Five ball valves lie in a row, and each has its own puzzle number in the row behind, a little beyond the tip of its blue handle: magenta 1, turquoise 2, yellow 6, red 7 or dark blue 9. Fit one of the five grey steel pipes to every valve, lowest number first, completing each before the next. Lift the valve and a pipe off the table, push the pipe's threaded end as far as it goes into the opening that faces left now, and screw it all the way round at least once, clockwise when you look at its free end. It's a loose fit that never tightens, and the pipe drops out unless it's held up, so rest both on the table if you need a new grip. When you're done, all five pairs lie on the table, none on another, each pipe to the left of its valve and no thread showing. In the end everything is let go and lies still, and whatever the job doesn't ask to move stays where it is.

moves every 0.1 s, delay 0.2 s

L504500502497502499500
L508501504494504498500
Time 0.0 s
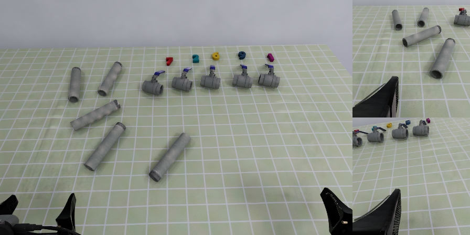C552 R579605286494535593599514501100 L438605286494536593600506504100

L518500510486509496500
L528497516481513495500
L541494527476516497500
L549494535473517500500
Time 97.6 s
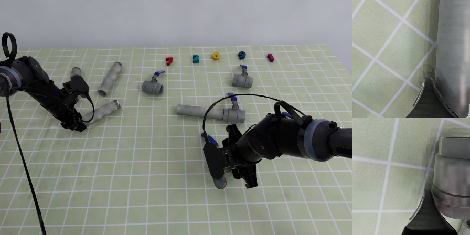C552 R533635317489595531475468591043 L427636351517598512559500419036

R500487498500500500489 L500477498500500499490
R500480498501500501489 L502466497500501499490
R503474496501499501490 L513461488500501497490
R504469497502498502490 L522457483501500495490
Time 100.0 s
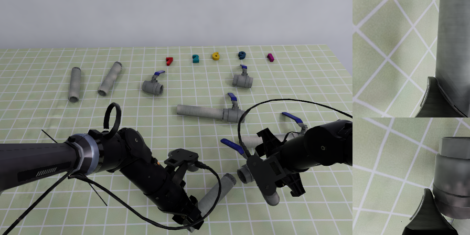C552 R549627310481593531459463583043 L509627279554579470557439444032

L508490506502500496490
L508489506502500496490
L507489505502501496490
L507490505502501497490
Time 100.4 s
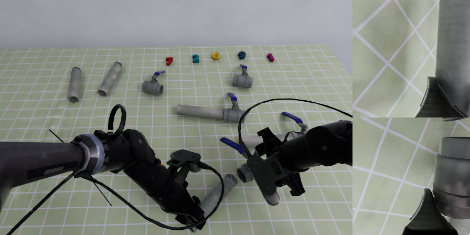C552 R548627310480593532459463583043 L510628280554579470557439445032

L505491504502501497490
L503493501
L502495499
L501496499
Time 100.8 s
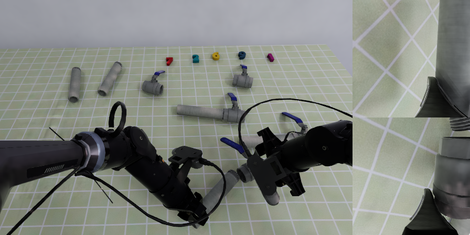C552 R548627310480593532459463583043 L511627281555578471557439444032

L501497500
hold
hold
hold
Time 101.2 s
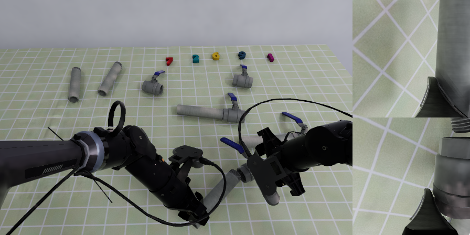C552 R548627310480593532459463583043 L512626281556578471555439444032

hold
L503500501
L507499502
L508499502
L508500501
L507502500
L507502499
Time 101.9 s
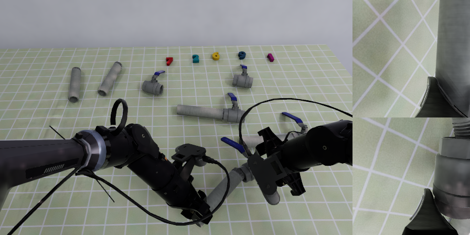C552 R549626310480593532459462583043 L514624282557577471555439443032

L507502497
L508502497
L508502496
L508501494
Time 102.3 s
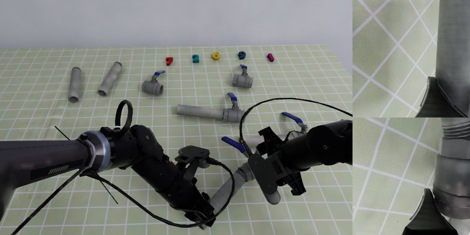C552 R549626310481593532459462583043 L515625280556577470556438444032

L505501496501503499490
L502500498500507499490
L498500504500514499490
L494500509501519499490
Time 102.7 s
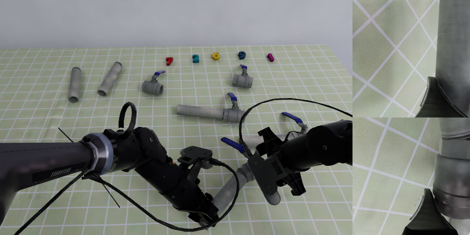C552 R549626310480593532459463583043 L516625281556578472557439445032

L492499514501523499490
R500499501500501499490 L492499517501524499490
L494499516501520499490
L497499515501516499490
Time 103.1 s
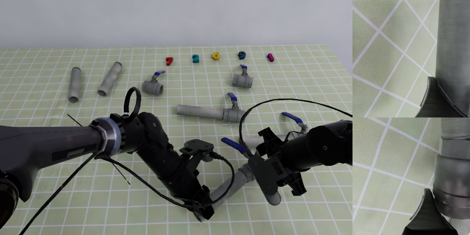C552 R549627310481593532458463583043 L514625285550578462547438437032

L500499509501510498490
L502499504501506498490
L503500501501503498490
L504500501
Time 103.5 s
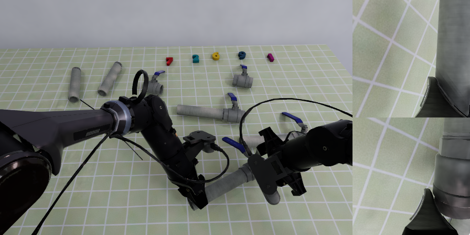C552 R549627310482593532460463584043 L512625289544578454538438431032

L505500501
L505500500
L504500500
L504500500
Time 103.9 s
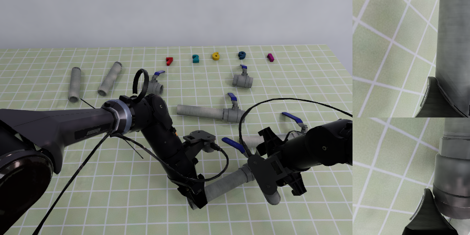C552 R549626310482593532459463583043 L512625289543578454537438430032

L504500500
R499501501 L503501501502500499490
R499502501 L503503501504500500490
R499505501 L503506502509500502490
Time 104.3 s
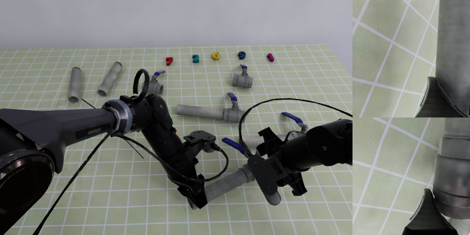C552 R550627310482593532458464583043 L512625289543578454536438430032

R499507501 L503509502514500505490
R498510501 L503512503519499507490
R498511501 L503513503523498509490
R498512501 L502514504527498511490
R498512501 L501514504530498512490
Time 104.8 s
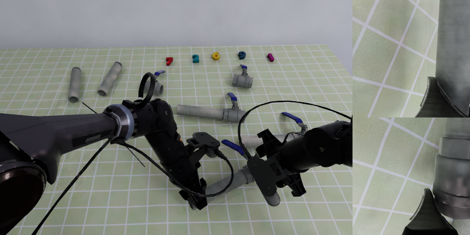C552 R550629310483593531457464583043 L512628290538586465538451422032

R498512502 L501514506532498512490
R498511502 L501513507533498512490
R498509503502502502490 L501511508533499512490
R499507504502502502490 L501509509533499512490
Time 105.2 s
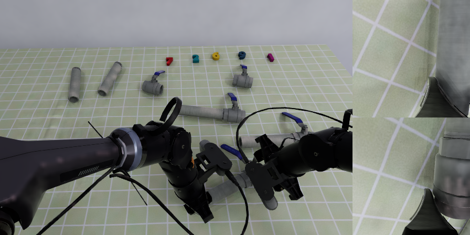C552 R550633309483594530456465583043 L512632289524597492544482412032

R499504504502502501490 L501506509532499510490
R500503503502502501490 L501505509530499509490
R500503502 L501504508525500507490
R502503501 L502503507521500506490
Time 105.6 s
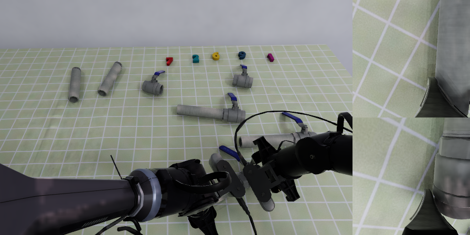C552 R549635310482593531457464583043 L511635289507597525544519412032

R502503500 L502503506515501503490
R503503499 L502503505511501502490
R503503499 L503501503503501499514
R503503499 L503499502497501496507
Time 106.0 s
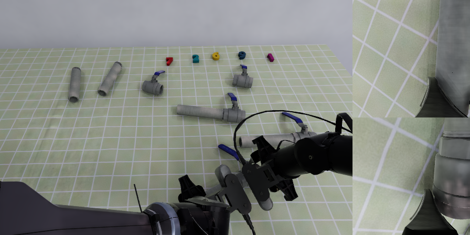C552 R548635310482593532458463583043 L510635290498590544542540419032

R503503499 L501497501485501493510
R504503498 L496498500475499490505
R503502498 L489500500465499488514
R503502497 L486501498460500486511
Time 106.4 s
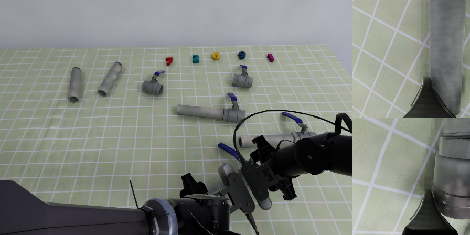C552 R548635311481593533459462583043 L512633289503593536541532414043

R502503497 L486504498457501484505
R501502497 L485506496456502484500
R501502497 L487510495459502485495
R501502497 L489512495463501487495
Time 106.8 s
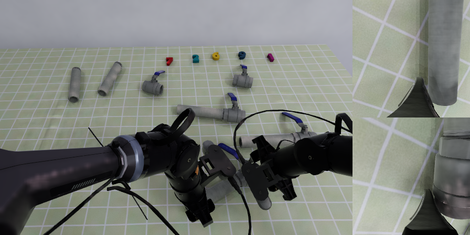C552 R548635311481593533459462583043 L510630290521597492541484410055

R502502498 L490512495472500492488
R501502498 L491512495479499496490
R501502498 L491511495487499500492
R501502498 L490511496492498503500
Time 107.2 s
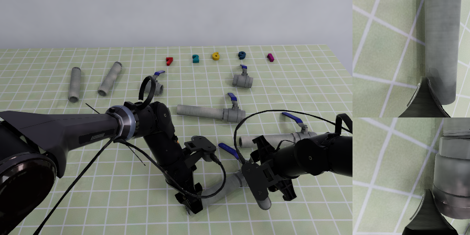C552 R548635311481592533460462583043 L509631289537583458531446422044

R501501498 L489511497495497505500
R501501498 L489511497496497506500
R501501498 L489511497496497506500
R501501498 L489511497496497506500
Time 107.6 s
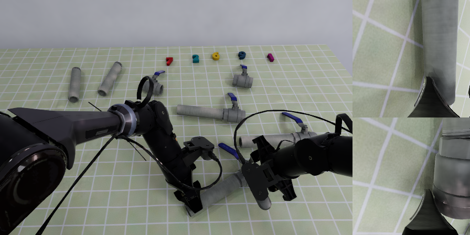C552 R548635311481592533460462583043 L510631289539579453529441425039

R501501498 L491509497501497507484
R501501498 L493506497507498509484
R501501498 L497503500519498513493
R500501498 L501502502530499516500
R500501498 L502502504541499520500
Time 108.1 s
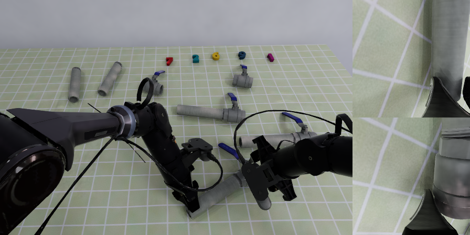C552 R548635311481592533460462583043 L508632289536582456536444425026

R500501498 L502502506548498522500
R500501498 L501503506552497524500
L500504508553496523500
L498505510549496521500
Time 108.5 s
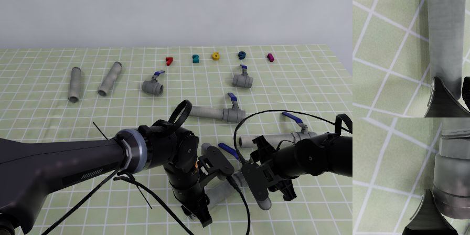C552 R548635311481592533459462583043 L510631287514599494543489410024

L497505511545497519500
L497504510534498515500
L496505508525498511500
L496504506509499504514
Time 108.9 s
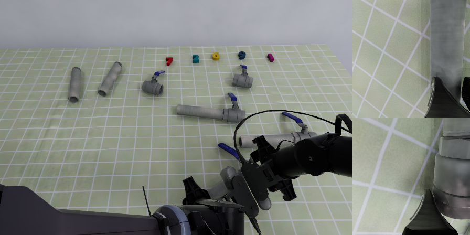C552 R548635311481592533460462583043 L511632288491589545540545420024

L497503503498500499514
L498502501483502491515
L499501499472503485509
L499499498462503479515
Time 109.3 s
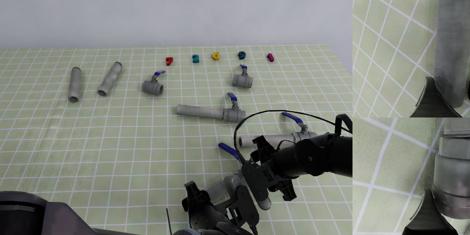C552 R548635311481592533460462583043 L509633289485583553538555426039

L499499497456504475511
L499499497453505472505
L502497498452505470500
L506496500456504472495
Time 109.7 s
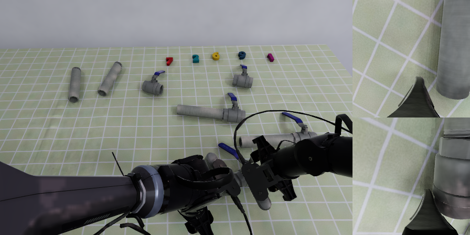C552 R548635311481592533460462583043 L506634289502599511546509411055

L506498497460504476495
L505499497470503482488
L504499497479502487490
L503499498490501493495
